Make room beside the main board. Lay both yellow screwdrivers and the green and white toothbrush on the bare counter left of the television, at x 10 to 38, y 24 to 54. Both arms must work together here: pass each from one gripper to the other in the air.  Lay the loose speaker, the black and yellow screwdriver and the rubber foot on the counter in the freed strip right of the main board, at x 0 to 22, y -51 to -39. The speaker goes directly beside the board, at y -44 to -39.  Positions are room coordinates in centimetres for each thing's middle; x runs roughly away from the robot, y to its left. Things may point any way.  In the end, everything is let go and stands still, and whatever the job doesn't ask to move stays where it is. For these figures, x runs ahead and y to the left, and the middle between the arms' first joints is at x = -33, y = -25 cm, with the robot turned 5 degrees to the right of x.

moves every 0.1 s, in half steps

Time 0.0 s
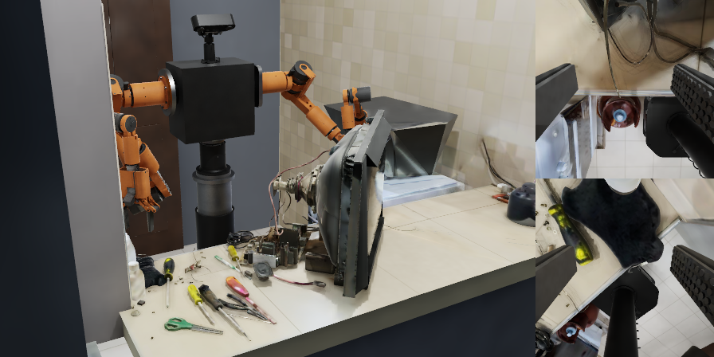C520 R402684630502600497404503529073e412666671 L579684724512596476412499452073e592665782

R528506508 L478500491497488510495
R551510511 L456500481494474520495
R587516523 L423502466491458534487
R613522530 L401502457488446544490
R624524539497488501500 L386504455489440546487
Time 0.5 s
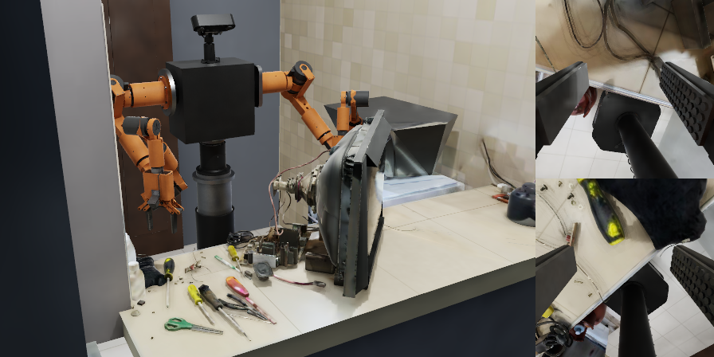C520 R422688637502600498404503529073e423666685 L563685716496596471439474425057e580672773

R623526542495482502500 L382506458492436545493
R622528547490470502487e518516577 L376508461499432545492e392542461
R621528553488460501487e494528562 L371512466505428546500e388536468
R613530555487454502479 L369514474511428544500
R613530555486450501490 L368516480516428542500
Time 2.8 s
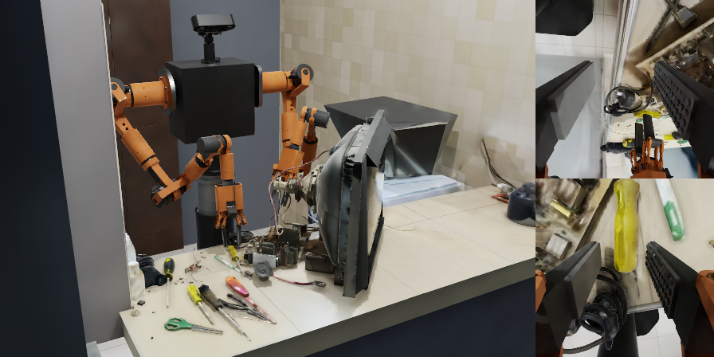C520 R470709657506599484404501472038e420676708 L508691703472590465559488420049e532685765

R502536488e476514474
R500534491e469518465
R499520493499500502463
R499506497499500502463
R502498496498500499474e491502479
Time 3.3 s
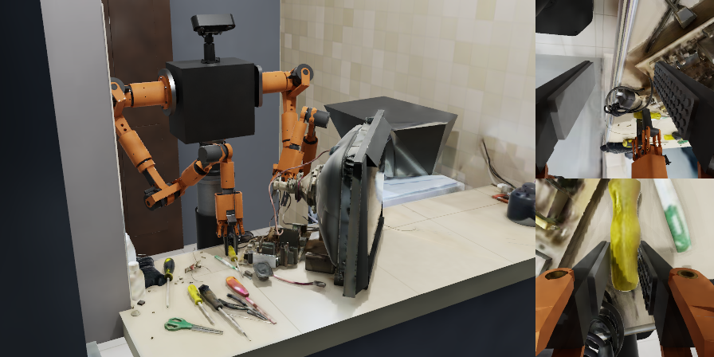C520 R470714656505599483403500474022e416679704 L508691703472590465559488420049e532685765

R501500498500500500480e490504481
R501500498500498500480
R500500500500500500480
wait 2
R497474501500498500490
R494448503500496500490
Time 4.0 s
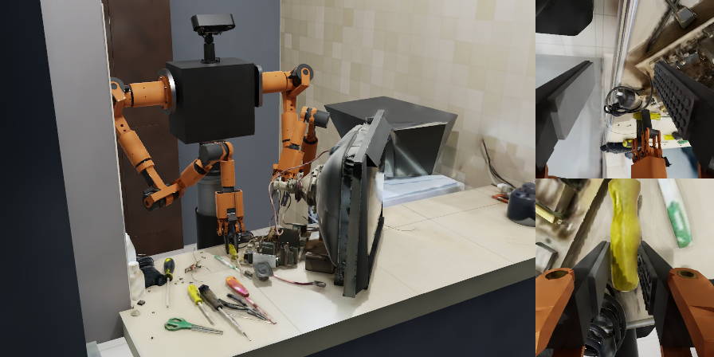C520 R470712656504599484404500473022e415679700 L508691703472590465559488421049e532685765

R483426518497470492490 Le537498503
R475418534499446486490e467506446 Le550498504
R474434532497434489490e459504431 L504502500
R474450520494424494490
R477462513492422498490 L490496488e528490490
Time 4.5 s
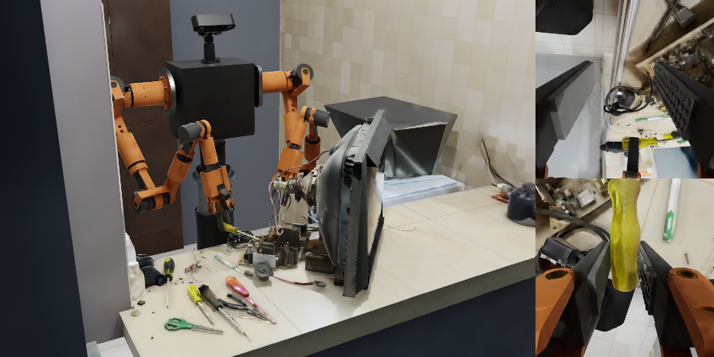C520 R465695663520597488429506430022e410678689 L508691703472589465560488421049e538685765

R477472508490422502490 L479490480501498503500e532484478
R482478504489422503490 L467484464503496504500
R487482502488422505490 L455478453503494504500
R496488503490422506490 L444472443503496506500e493466440
R504492505494422508490 L440472439503494506500e501460437
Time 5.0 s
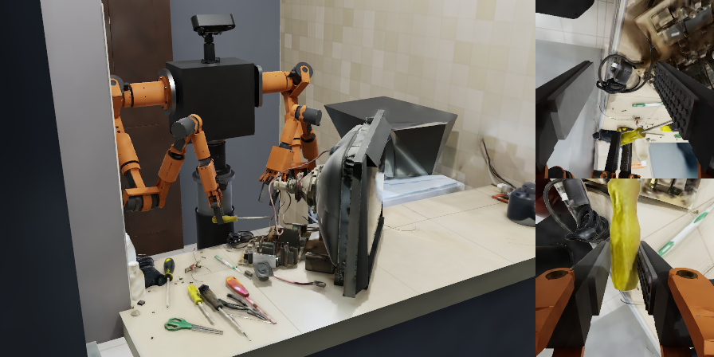C520 R461690665523597497503496400022e405674674 L497686692469589467564493424049e539678754

R515494506497422510490 L441472437503494506500
R526496507499424511490 L440470439503496506500
R533500506501432512490 L447474450503496506500e497460451
R535504507501438512490 L456480459503496504500e513464459
R527504505500458509490 L475488471
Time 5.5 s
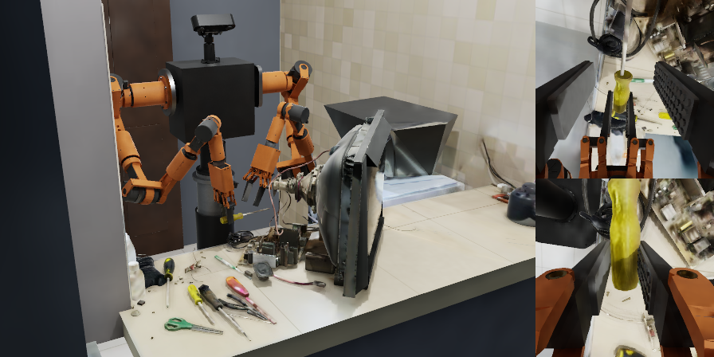C520 R467690666511599507562499421022e408666664 L484680679467589468568499426049e537669742

R519502503502476505490 L483490480501498503500
R509500500501490503490 L491494491e517488489
Le522490493
hold
hold
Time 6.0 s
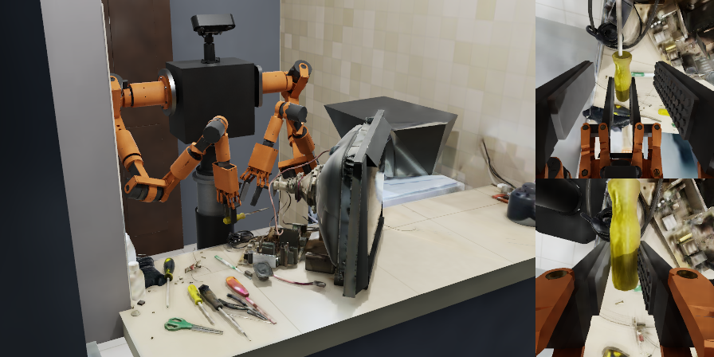C520 R469690667508599509568501426022e410663663 L482679677466588468568500427049e539666739

hold
Re512510524
Re526518550
Re534520561
R501500503e534516563
R501500503e505504512
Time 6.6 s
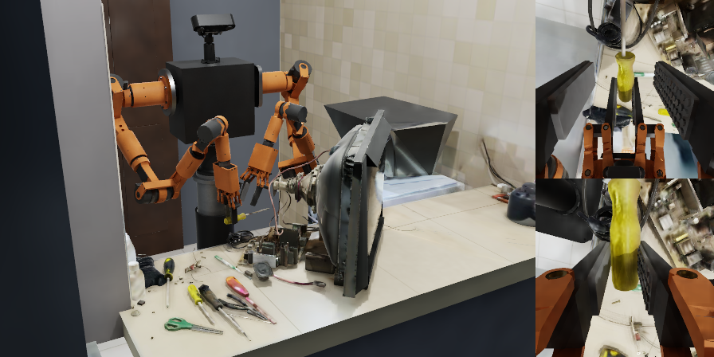C520 R470690667508599508568500427022e416667674 L482679677466588468568500427049e539666739

R502500505e506502510
Re494498490
Re506502510
R497500496e494498490
R499500502e504502509
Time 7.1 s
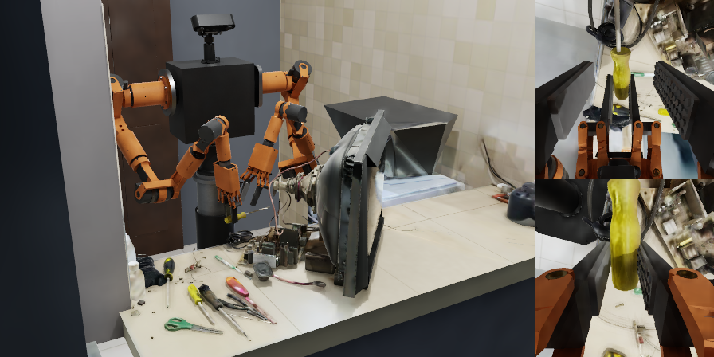C520 R470690667508599508568501426022e416667674 L482679677466588468568500427049e539666739

Re494498490
Re506502510
Re494498490
Re506502510
Re494498490
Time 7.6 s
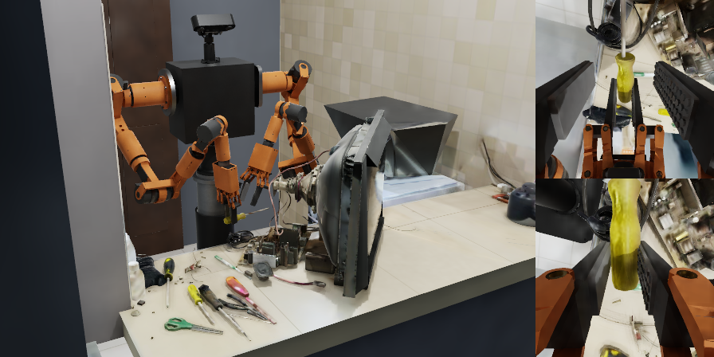C520 R470690667508599508568501427022e416667674 L482679677466588468568500427049e539666739

Re506502510
Re494498490
Re506502510
Re494498490
Re506502510
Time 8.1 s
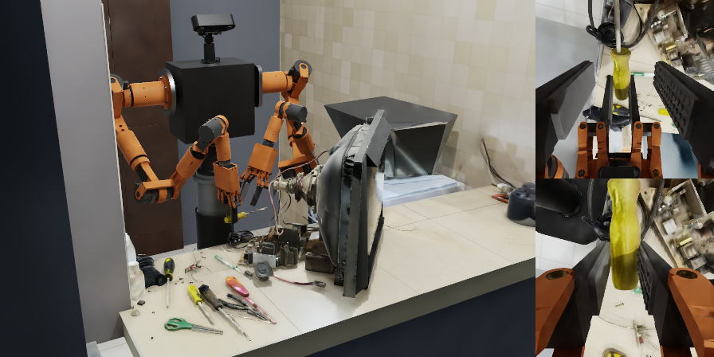C520 R470690668508599509568501427022e416667674 L482679677466588468568500427049e539666739

Re494498490
Re506502510
Re494498490
Re506502510
Re494498490
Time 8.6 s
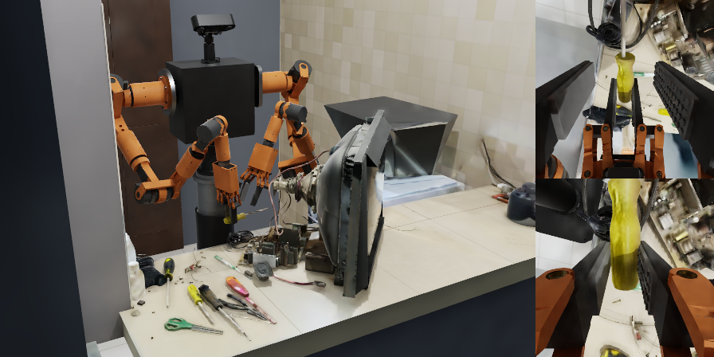C520 R470690667508599508568501426021e416667674 L482679677466588468568500427049e539666739

Re506502510
Re494498490
Re506502510
Re494498490
Re506502510
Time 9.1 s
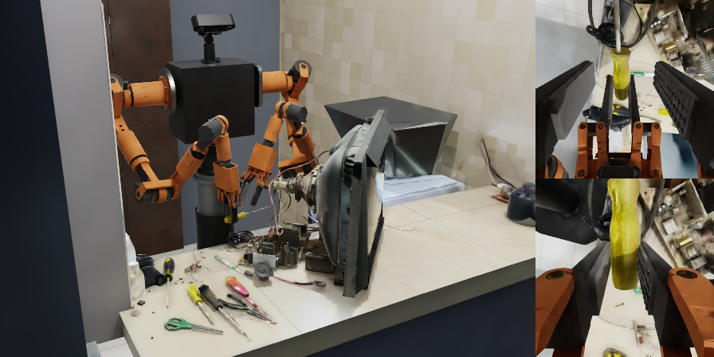C520 R470690667508599508568501426021e416667674 L482679677466588468568500427049e539666739

Re494498490
Re506502510
Re494498490
Re506502510
Re494498490
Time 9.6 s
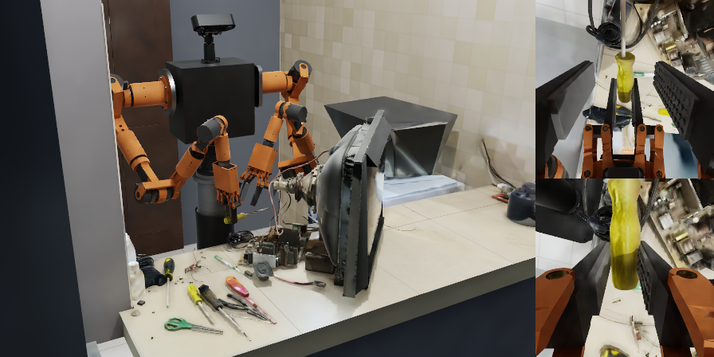C520 R469690666508599508568500426021e416667674 L482679677466588468568500427049e539666739

Re506502510
Re494498490
Re506502510
Re494498490
Re506502510
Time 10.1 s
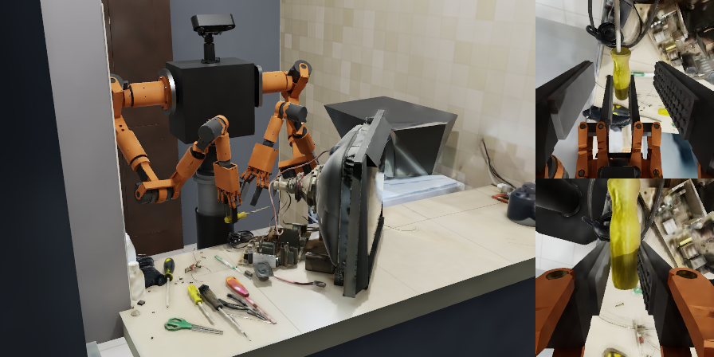C520 R470690668508599509568501427021e416667674 L482679677466588468568500427049e539666739

Re494498490
Re506502510
Re494498490
Re506502510
Re494498490
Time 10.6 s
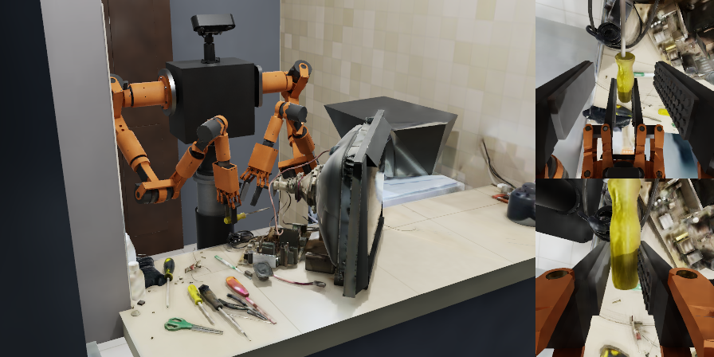C520 R470690667508599508568501427021e416667674 L482679677466588468568500427049e539666739

Re506502510
Re494498490
Re506502510
Re494498490
Re506502510
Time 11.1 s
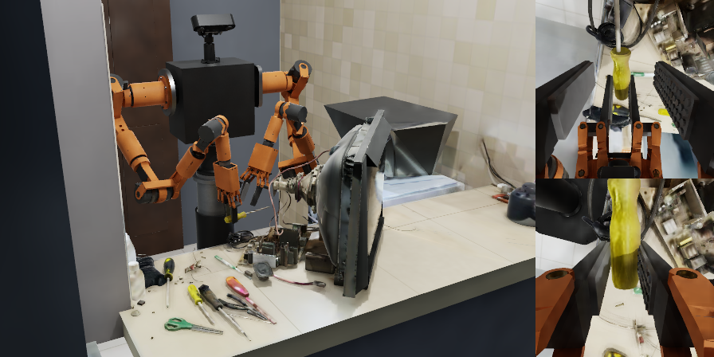C520 R470690667508599508568501426021e416667674 L482679677466588468568500427049e539666739

Re494498490
Re506502510
Re494498490
Re506502510
Re494498490
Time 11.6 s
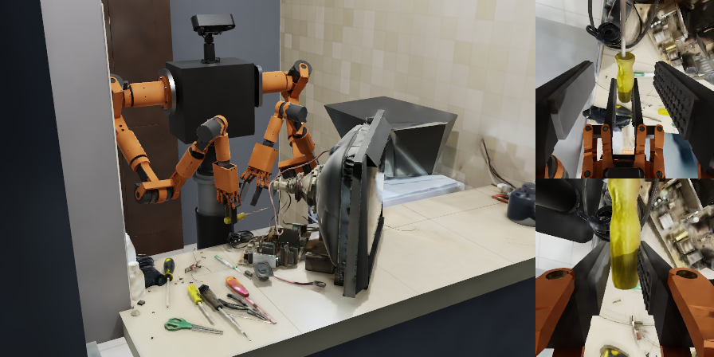C520 R470690667508599508568501426021e416667674 L482679677466588468568500427049e539666739

Re506502510
Re494498490
Re506502510
Re494498490
Re506502510
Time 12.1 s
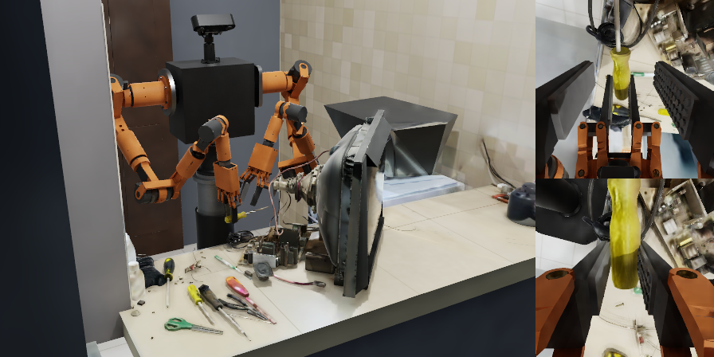C520 R470690667508599508568501427021e416667674 L482679677466588468568500427049e539667739

hold
R503500504
hold
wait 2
L489524490
L477548479
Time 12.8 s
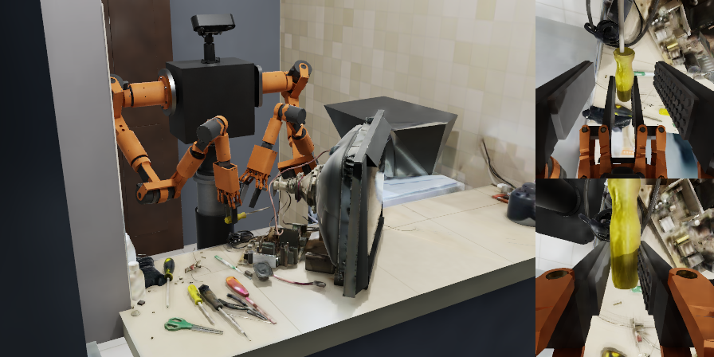C520 R470690667509599508568500426021e417667675 L480682675465588468568500427049e539667740

L475556478501500498489e519506510
L478552482501500498489e530500507
Re490498485 L491528491500502500460
Re489498483 L499506497500500500463
L501502498500500500474
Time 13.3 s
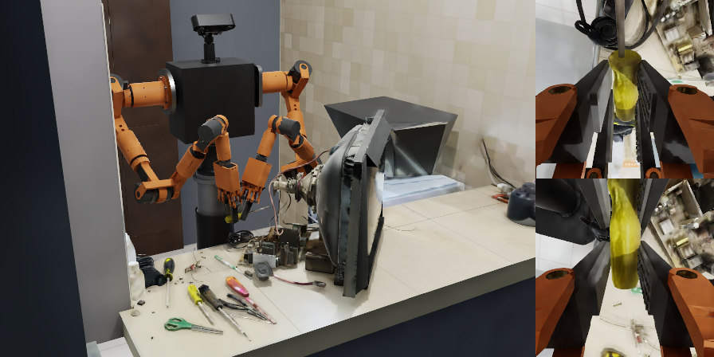C520 R470690667509599508568500427021e416667673 L476690672466589468568500426021e542668741

L498500499500500500480e531486494
R500500500500500500525 L500500500500500500480e537482490
R500500500500500500525 L505500498498500499480
R495476493499502497523
R490450485500504496507e502476467
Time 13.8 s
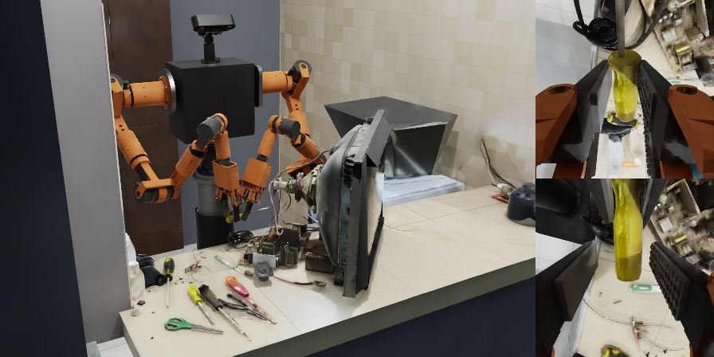C520 R469687666510599508567500426044e414667673 L477690672466588468568500427021e547666741

R476474451494518481500e456508468 L519496519504496500490e532490499
R463508420488530467500 L539492537506494501490e546490506
R455532410488536462500 L568488561510492498490
R455538409488538462500 L587484580513486500490
R453538405487542464500 L596482589515486501490
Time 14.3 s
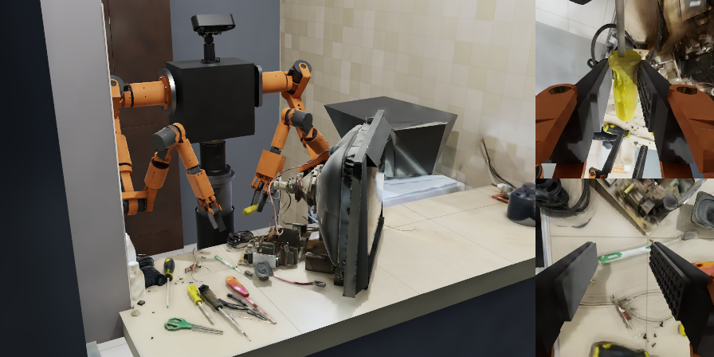C520 R460690645539592492540475412044e393678673 L492687686468591473574506433021e558666746

R451534404487544468500 L597484590514488503490
R451530404486548475496 L598484588512490504490
R452526402486554479500 L597486590512490504490
R457518405487556486500 L597488590509490505490e547520565
R462512410488558493500 L596488592507492508490e546522576
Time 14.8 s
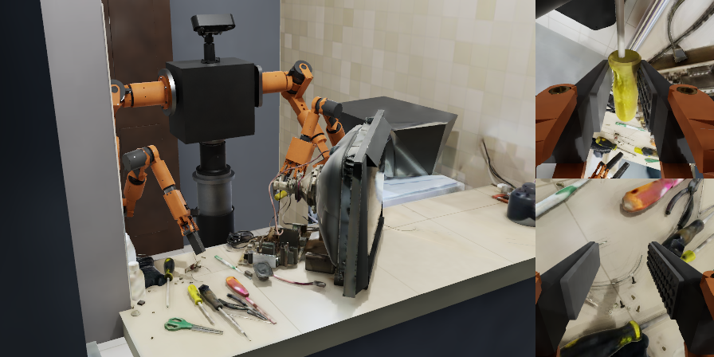C520 R448696619543580459488460409041e377688687 L518683710466592479580516442021e572670761

R464506413489558499500 L596490592506494510490
R466504419491556500500 L598492593504494509490
R465504425494556503500 L596494592504494509490
R464504427496556507500 L596494592504494509490
R462506435501554512500 L596496592502490510490
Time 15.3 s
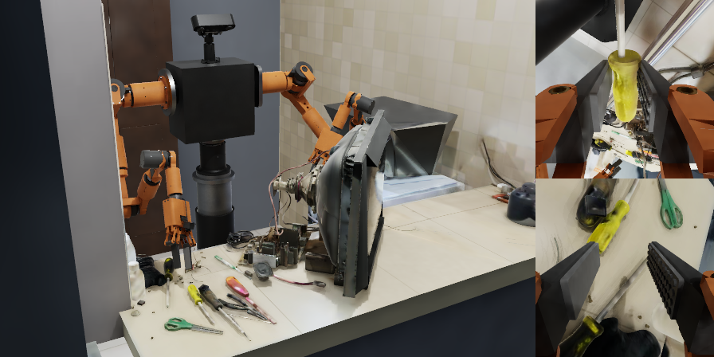C520 R438698598512578438445453431041e387686687 L543680734459589479580525446020e585672789

R460506443504552514500 L598500593497486510490e522506638
R458506451509548516500 L598510593489480508490e494514666
R458506455513546518500 L596516592484474505490
R458506460517544518500 L595516595486474497490
R457506466519542519500 L590514599489476490490
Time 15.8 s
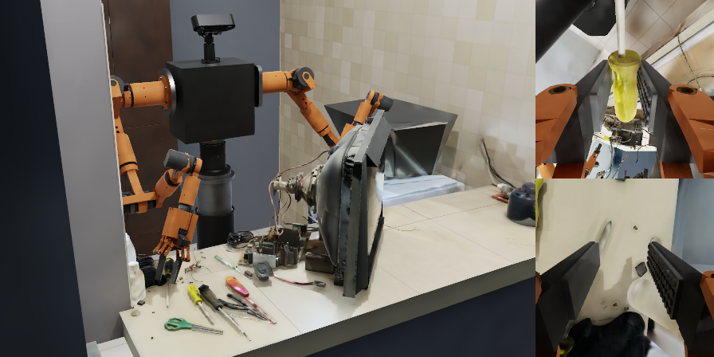C520 R427701586474583451427449454041e403674673 L568683758462584462588521458020e581674828

R457506470521540520500 L586508602496478482490
R458506473521538520500 L585504604500480478490
R466504480517530516500 L600506580503476477490
R474502484514522512500 L613512560505468478490
R483500489510514507500 L616522503504460484490
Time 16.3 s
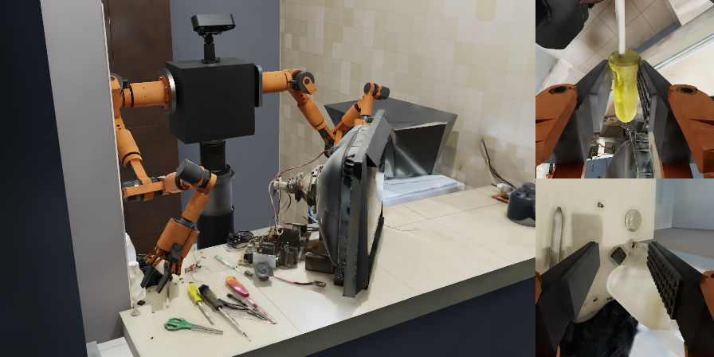C520 R418703581451583475424445466041e412657659 L595685777490590457598502481020e574672846

R490498493506510506500 L612528455503454490490
R495500497504504502500 L599530419501454494490
L587530404501456498490
L581530398500458500490
L583528399500458500490
